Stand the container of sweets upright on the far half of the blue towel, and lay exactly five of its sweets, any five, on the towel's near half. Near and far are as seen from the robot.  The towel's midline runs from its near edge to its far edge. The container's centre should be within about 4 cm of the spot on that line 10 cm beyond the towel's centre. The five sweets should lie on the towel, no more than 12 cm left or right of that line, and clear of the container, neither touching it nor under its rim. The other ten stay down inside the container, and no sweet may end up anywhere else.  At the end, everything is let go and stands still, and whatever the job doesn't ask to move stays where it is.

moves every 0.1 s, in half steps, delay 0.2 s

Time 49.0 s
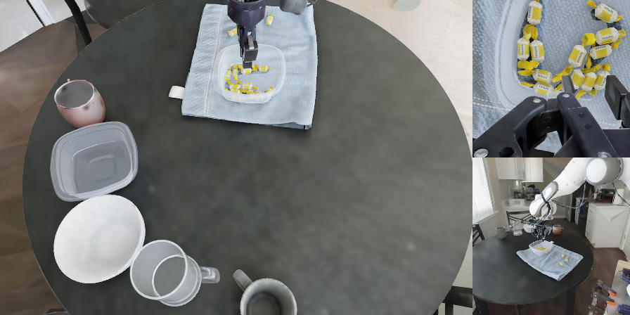C564 R506641382501600497515497401033e527524491

R499494506507504503500
R499496503
hold
hold
R497502502
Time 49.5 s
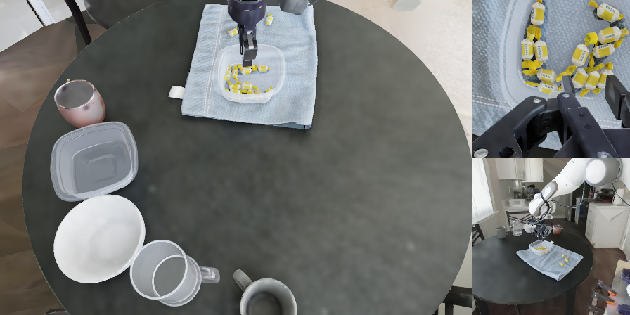C564 R506640383500600500512500401033e528524490

R497502502
hold
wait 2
R500508500498514501491
R502518499498530501491
R502528499498542501494
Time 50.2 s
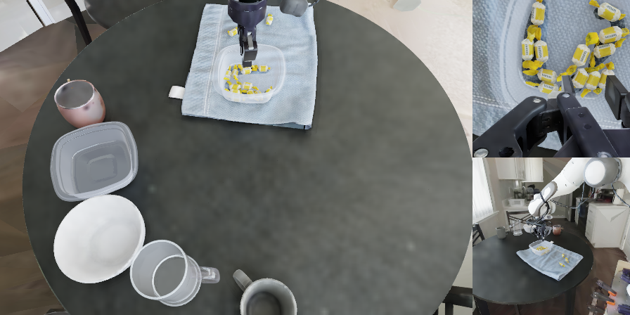C564 R506640383500600501511501401030e528525490

R504536495498548501500
R505540492497548499500
R507540488494550499500
R505550485494536499500
R505560485493522497500
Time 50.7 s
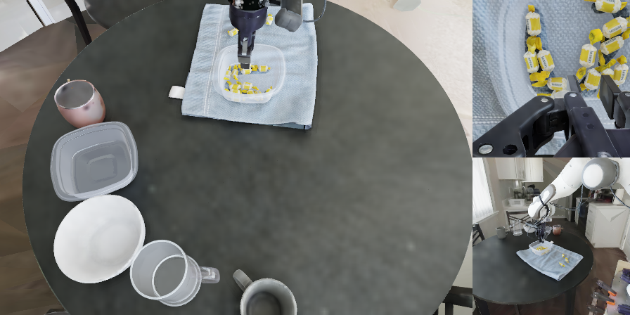C564 R506645385499600503483503401024e530527488

R504566483493510497500
R502568484493506497500
R504548483493504497500
R505528482493504497500
R508512483492502495500
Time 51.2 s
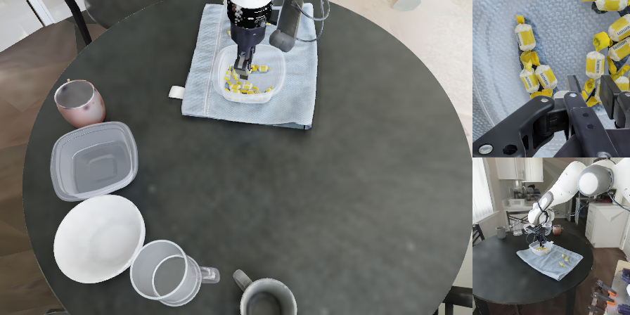C564 R506656385498600504475503403024e531532485

R508502483492502495500
R509502485492502495500
R508502487492502495500
R506514491493502497500
R504524495
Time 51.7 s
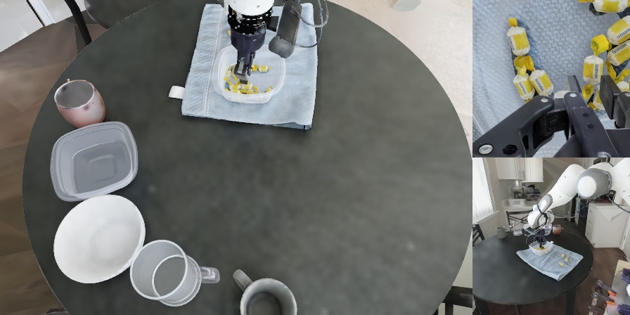C564 R506657383498600502474502403024e531534484

R501534502
R499538503
R499528503
R498516501
R498506501
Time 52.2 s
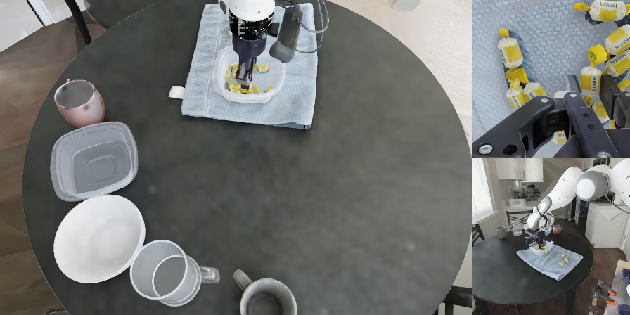C564 R507662383498600501474500404024e532536483

R499500498
R499498498501498497476
R500500500501498497476
R500498500501498497480
R501498502501498497485
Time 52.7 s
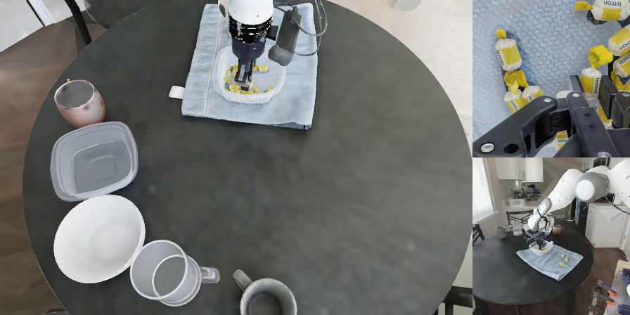C564 R507663382499600500473500404015e531536483

R503484508500498500485
R503470512500500500485
R504448517
R504428524
R502410529
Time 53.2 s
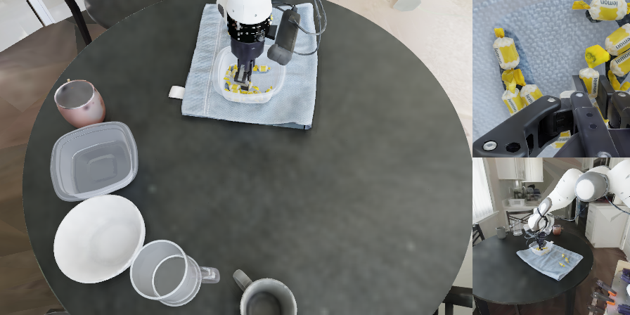C564 R507661381500600499474499403015e531535484

R502398537
R501406538507500503490
R500418540507498503490
R497448540508498505490
R494472539509500506490
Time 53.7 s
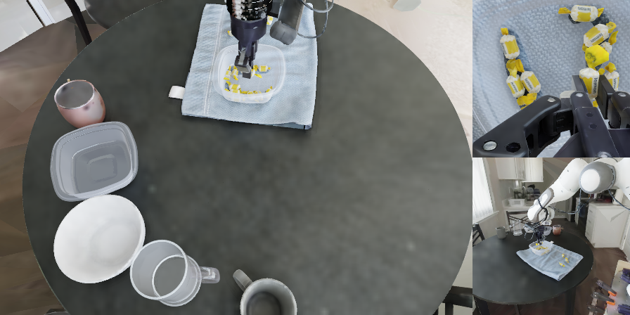C564 R508646380502600496474497404015e530529487

R493488538509500506490
R493494533509500506490
R492494532509500506490
R492492529507500507490
R495492525506500506490
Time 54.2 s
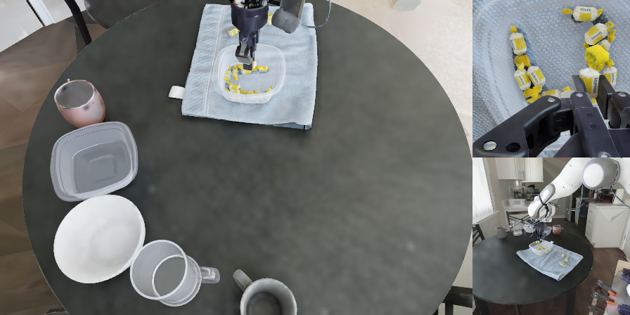C564 R508644382502600498474498403015e531526489

R499492517
R502494511
R500496504
hold
hold
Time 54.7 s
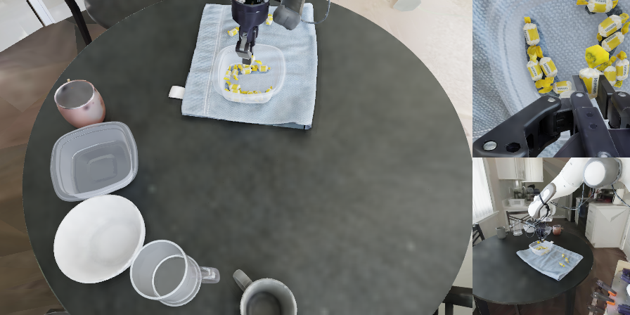C564 R507642385499600501475500403015e531524491

hold
R500502496
R500502496
R500502496
R500502496
R500502496
R500502496
R509500513499496498490
R518500529499490498490
R537498562499482498490
R555494588497472499490
R573490620496464498490
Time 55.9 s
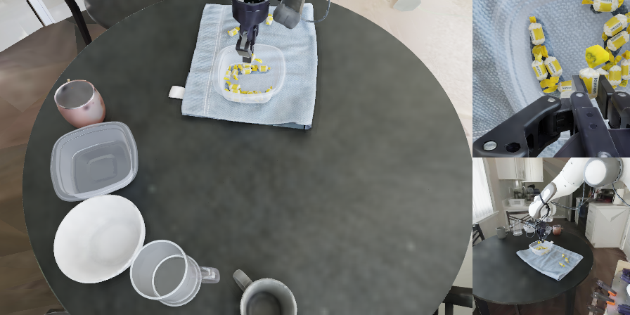C564 R508643388499600502476502403015e532521493

R586486644494456499490
R591490658495452496490
R590494665495448496490
R572528641495448496490
R555560614493450497490
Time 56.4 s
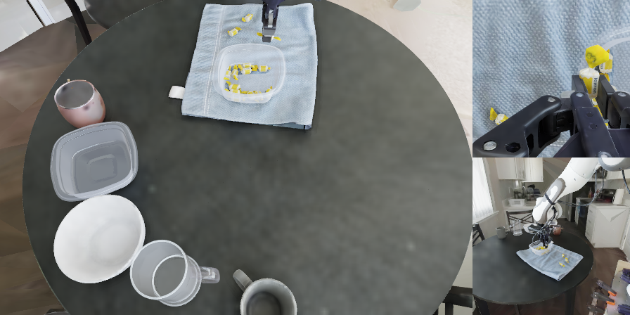C564 R523644410499600503500503400015e535512503

R528578572493458497490
R509584537494466499490
R499572510493478497490
R495562492493488497490
R494544487493494497518
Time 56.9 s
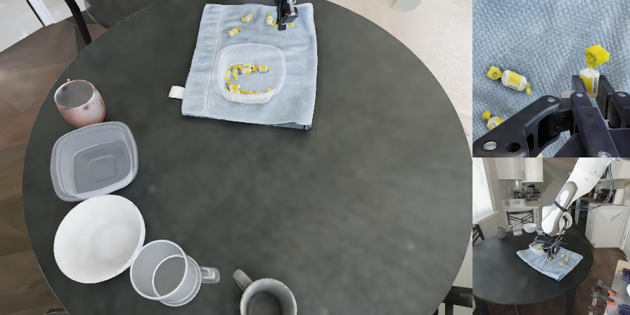C564 R531655426499600503524503403015e536508508

R496528486493496497518
R499514484493498497518
R501508483493498497509
R501506483495498496500
R499506484495498496500
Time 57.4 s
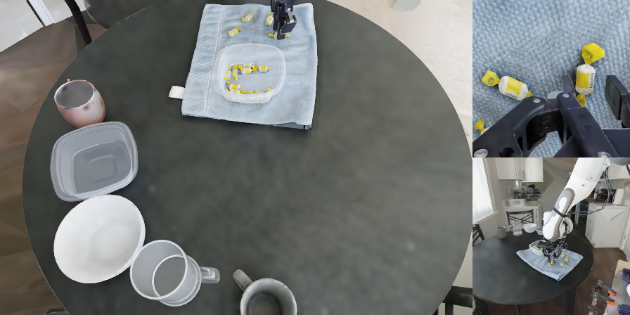C564 R530660427498600502526503404033e536510505

R499506487
R498506489
R500504493
R501504494
hold
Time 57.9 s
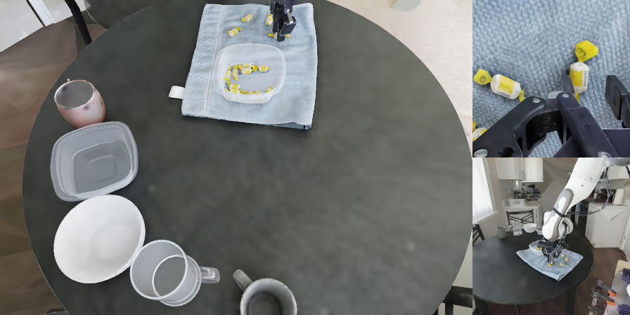C564 R530661425500600500527500404033e536511504

hold
hold
R498482501
R499464503
R498434501500494500500
R495404503500488500500
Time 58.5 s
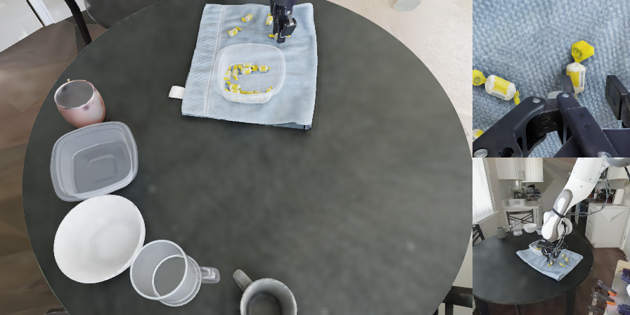C564 R530661424500600500527500404033e535510505

R481386493503478501500
R469376482504470502500
R447400455506460501500
R429428434507456503500
R413460413508452505500
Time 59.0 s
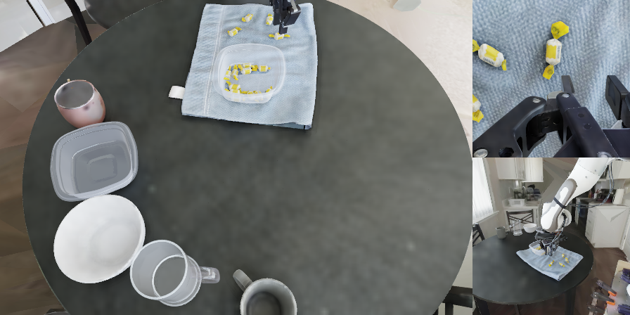C564 R528645417501600497539497408033e532507508

R406484399506452506500
R413502399506456506500
R425512403509460506500
R444514422508468505500
R458510435508474505500
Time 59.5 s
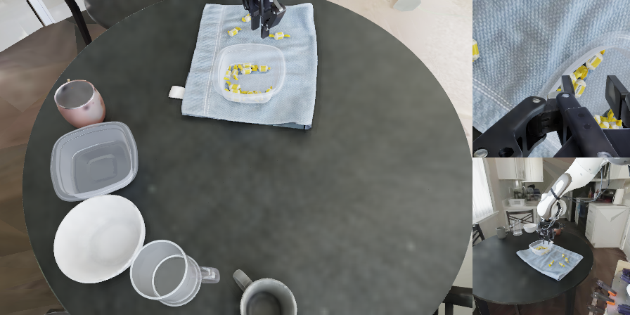C564 R512639400502600496563496423033e527511503

R475506461508482505500
R487502480507490503500
R495498496507494503500
R498496504507496503500
R498494508507498503500
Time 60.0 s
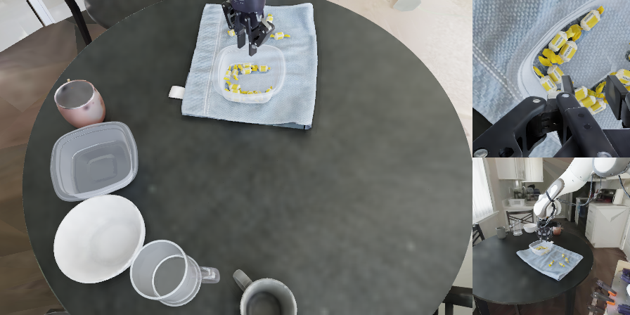C564 R507641391501600497571497430033e525517496

R497494509507498503500
R495496508507498503500
R494496506
R495498503
hold
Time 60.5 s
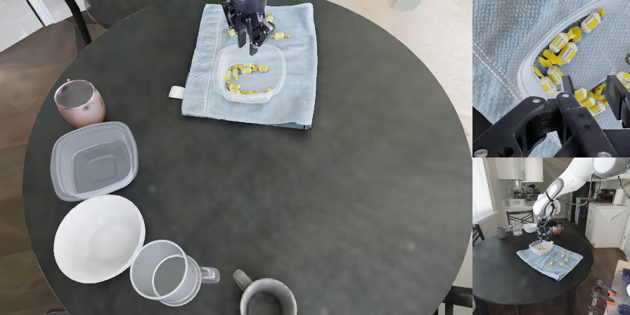C564 R507640392501600500572499431033e525518496

hold
hold
hold
hold
hold
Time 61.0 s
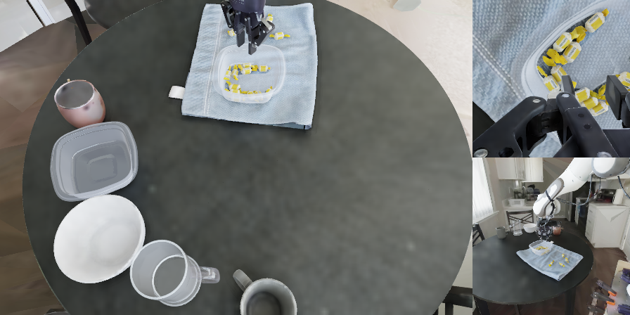C564 R506640392500600500572500431033e525518496

hold
R500518500498500501492
R500538500498500501492
R500568500498500501495
R500592496
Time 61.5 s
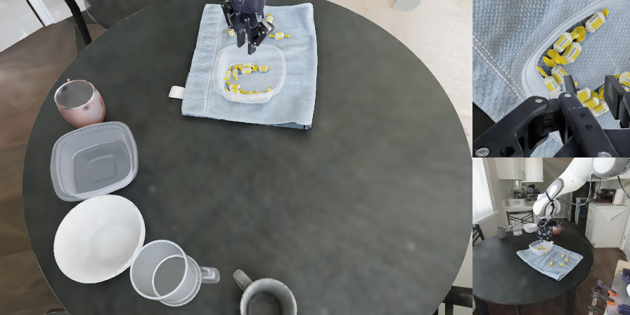C564 R506641392500600501572501431025e525519494

R500594493
R499588491
R500556488494502499500
R500526486493502497500
R502506484493502497500
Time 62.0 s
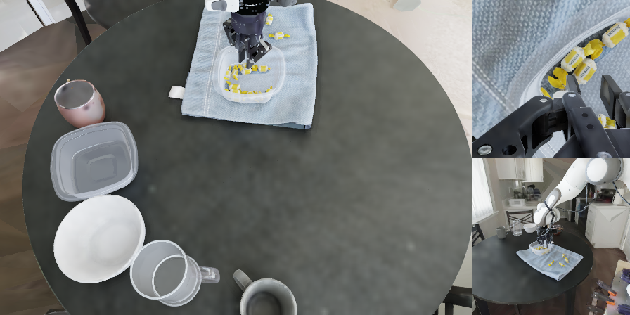C564 R506657394498600503572503431025e525524490

R502496484492502495500
R501496487492502495500
R503498491492502495500
R503510493495502496500
R503520498
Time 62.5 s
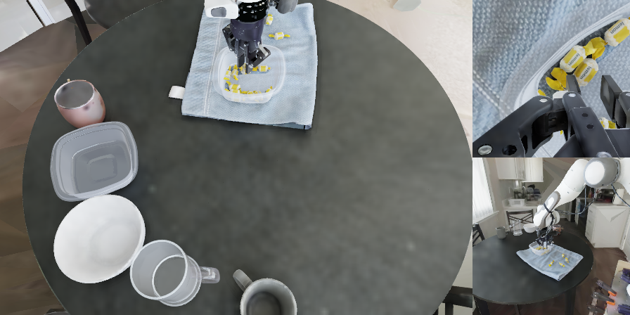C564 R506657392499600501572502430025e525526488

R501530502
R501538502
R501530502
R503524501
R507522503
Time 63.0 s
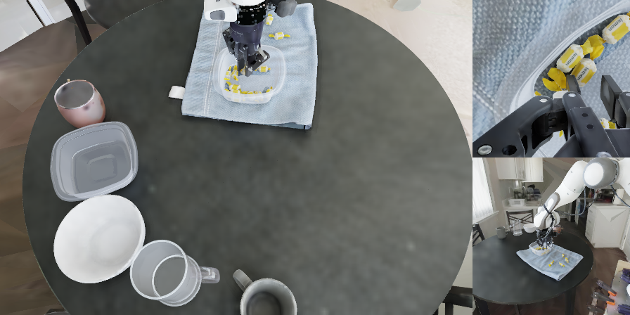C564 R506660392499600500571500429025e524527488

R506516501
R502510499
R499504498
R499504498
R499504498
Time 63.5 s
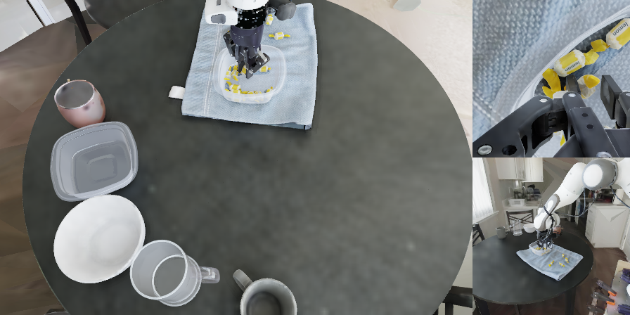C564 R506662392500600500571500429025e524528487

R500504500
hold
hold
hold
hold
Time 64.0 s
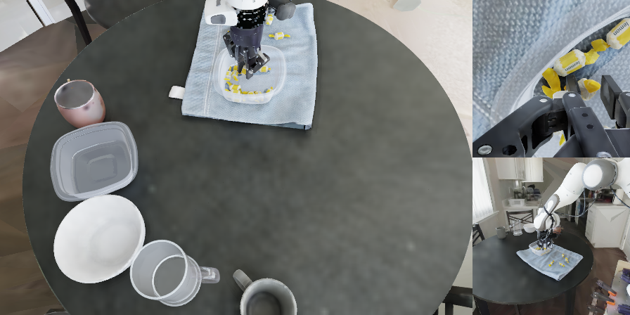C564 R506662392500600500572500430025e524528487

hold
R500504500500500500475
R500504500500500500475
R500504500500500500479
R501504502500500500487
R500488507500500500487
R501474513500500500487
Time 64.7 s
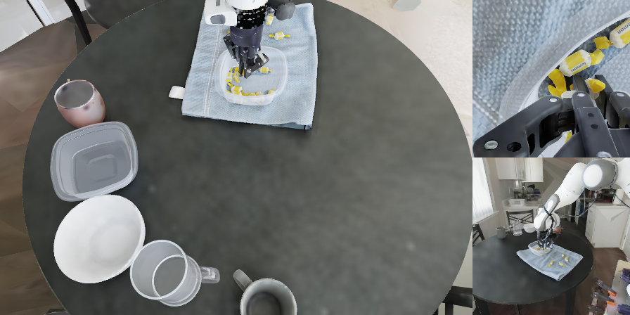C564 R506662392500600500572500430013e524528487

R502452518
R502430522
R502404522
R503384527
R501384531
R500394536506500501490
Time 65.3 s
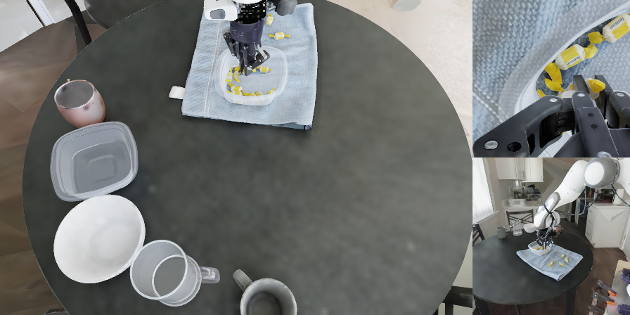C564 R507656390501600497572498430013e524525489

R498422537507500503490
R496448538507500503490
R495464537508498505490
R494472535508498505490
R495472532508498505490
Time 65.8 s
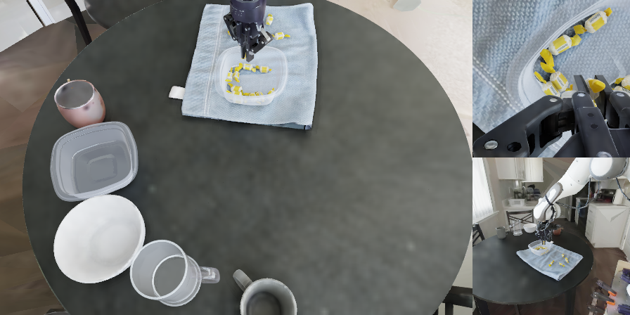C564 R507646391502600497571496430013e525520494

R493470530508500505490
R495470525505500504490
R498476518
R500486512
R502498506
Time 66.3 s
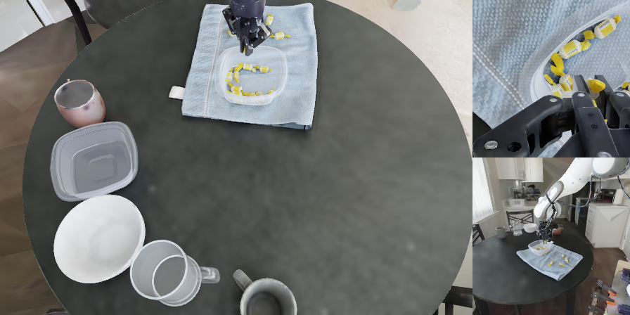C564 R506643394500600500573500431013e525518495

R500504500
R500508496
R498506494
R499504491
R499504491
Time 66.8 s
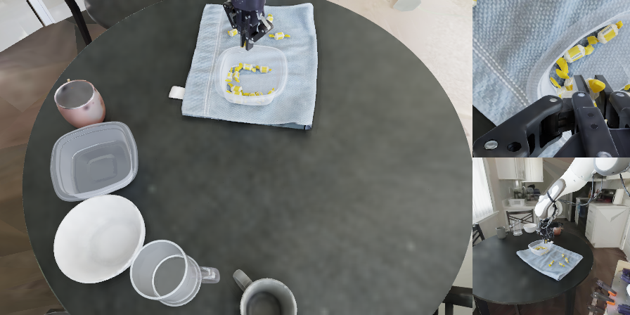C564 R507642396500600500572500431013e525516498

R499504491
R499504491
R499504491
R499504491
R502504511
R507502529
R515498564
R521494596
R529492636
R534492664
R532522653
R527552633
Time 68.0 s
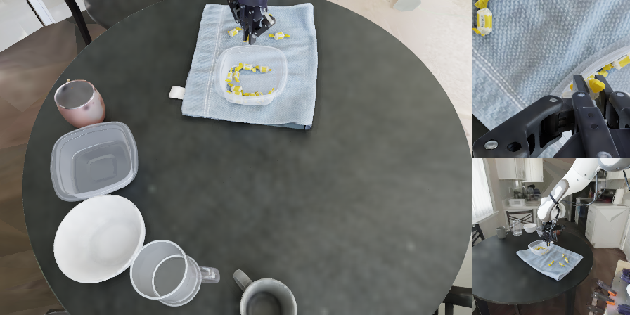C564 R510645408499600502572502431013e526512501

R517568592
R510574556
R510562527
R508554509497502495490
R506536501497502495520
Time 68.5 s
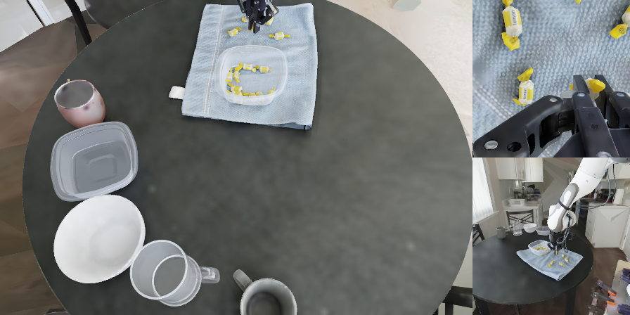C564 R513656425498600502572503431013e527509506

R502520499497500495520
R502506496495500496520
R503500493494500494511
R504498495494500494500
R503500498497500495500
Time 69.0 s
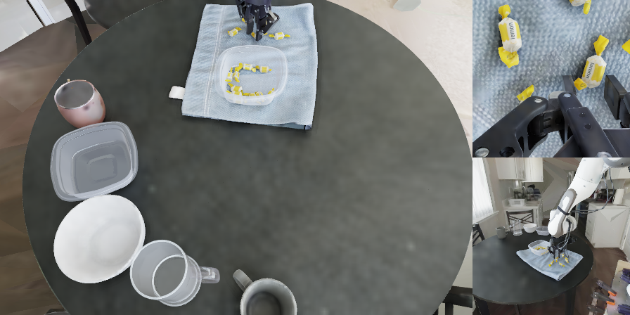C564 R513661425498600502572503430033e527511503

hold
hold
R501482502
R501464502
R502428503499498498540
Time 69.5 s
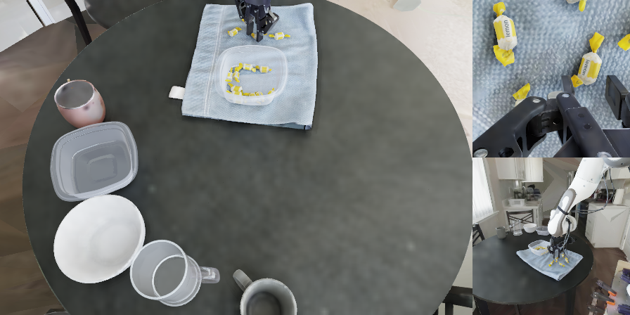C564 R513661425500600500571500430033e527510504

R503396508500498500540
R500364526503498501540
R499344546506500501540
R499336565506502501533
R501336578506502501524
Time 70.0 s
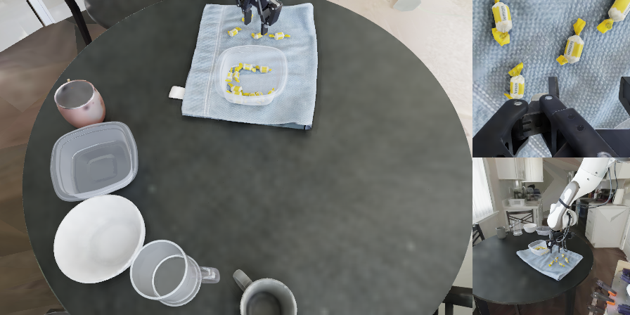C564 R513646422501600498573498431064e525505512

R501350583506502501515
R500362581505504504506
R499390572505504504500
R498412563505504504500
R498446552505504504500
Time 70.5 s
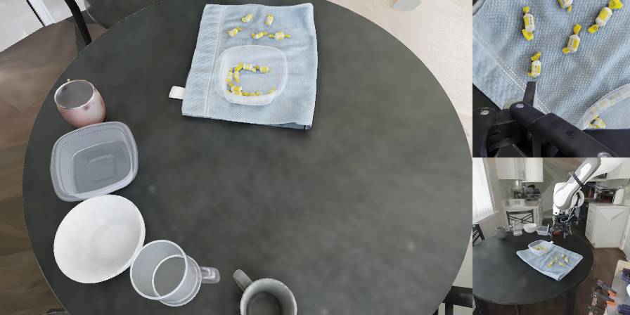C564 R513620430502600497573497432088e522495532

R494472539508504505500
R495490532508504505500
R493496526508504505500
R492498524506504506500
R493496522506504506500
